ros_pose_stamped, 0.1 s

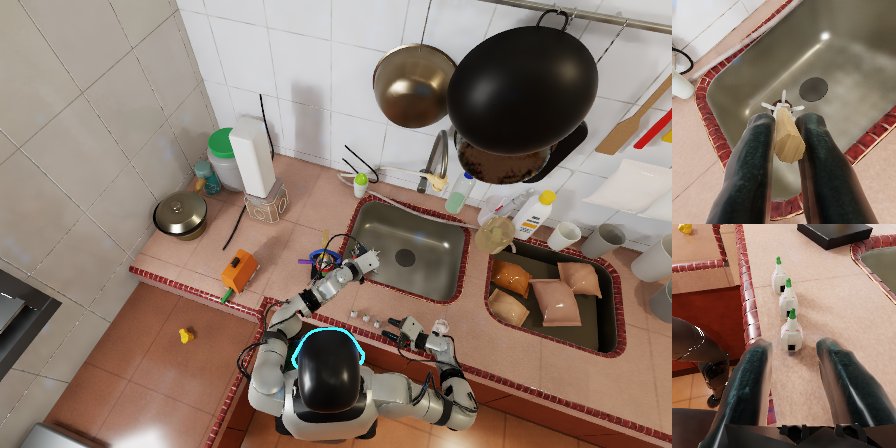R 212 -184 39, 49 77 -41, 84 -54 1, 27. L 408 -128 123, 64 -60 -49, -77 -49 -41, 12. Camera -105 -2 1131, 54 -2 -84, -1 -100 2
right_pose: {position: {x: 0.2122, y: -0.1842, z: 0.0388}, orientation: {x: -0.735, y: -0.407, z: -0.477, w: 0.258}}
right_gripper: {position: 0.0273}
left_pose: {position: {x: 0.4076, y: -0.1280, z: 0.1225}, orientation: {x: 0.703, y: -0.499, z: 0.502, w: 0.067}}
left_gripper: {position: 0.0117}

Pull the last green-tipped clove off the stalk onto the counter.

right_pose: {position: {x: 0.2119, y: -0.1840, z: 0.0387}, orientation: {x: -0.735, y: -0.407, z: -0.477, w: 0.258}}
right_gripper: {position: 0.0276}
left_pose: {position: {x: 0.4108, y: -0.1327, z: 0.1280}, orientation: {x: 0.694, y: -0.499, z: 0.515, w: 0.069}}
left_gripper: {position: 0.0000}
